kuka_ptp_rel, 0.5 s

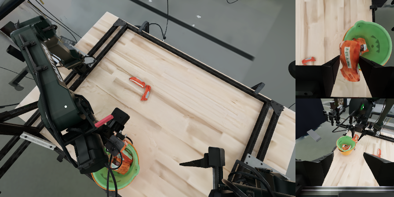R joints 28 68 73 -43 1 0, -154 -148 327, -36 72 -60, 89 45 -1, 79. L joints -27 109 100 -63 -9 -25, -174 65 187, -2 -34 -94, -100 3 1, 42. Camera -119 -28 703, 24 16 -96, 54 -84 0

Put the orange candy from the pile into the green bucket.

R: GRIP(79.8)
L: PTP_REL {A1 -6.04, A2 13.73, A3 17.93, A4 -5.64, A5 -1.29, A6 -4.33}
L: GRIP(0.0)
